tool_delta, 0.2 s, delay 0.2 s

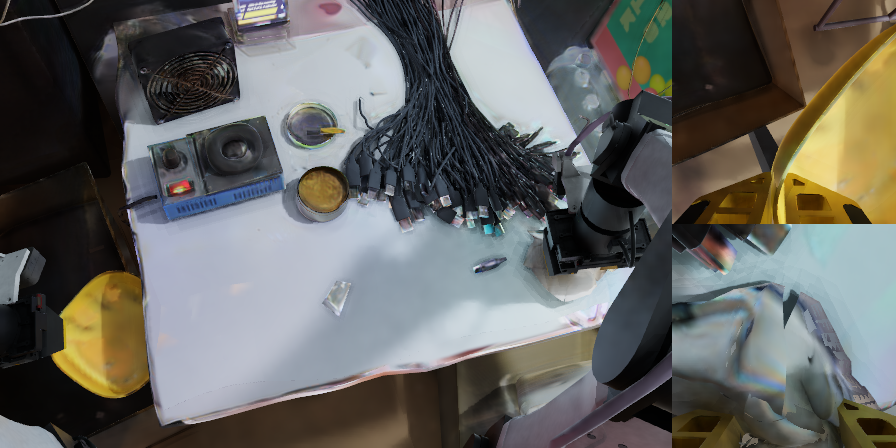R 346 681 271, 21 98 -5, 98 -20 7, 38. L -292 759 183, 35 93 10, 92 -36 16, 3. Camera 711, 6 91 42, 100 -7 0

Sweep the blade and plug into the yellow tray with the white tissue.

R495484498499498487497 L500500500500500500497
